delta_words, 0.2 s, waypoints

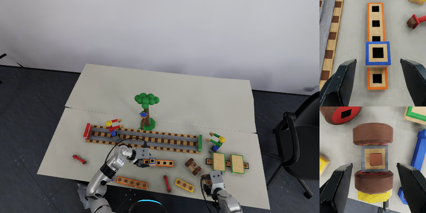R 259 1021 143, -8 89 45, 99 2 15, 52. L -42 1013 260, 70 71 -4, -5 0 -100, 53. Camera 1073, 1 87 49, 100 -1 0

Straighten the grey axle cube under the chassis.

R right 2 up 14 away 3 tipaway 2 close 1 L right 0 tipaway 0 close 1
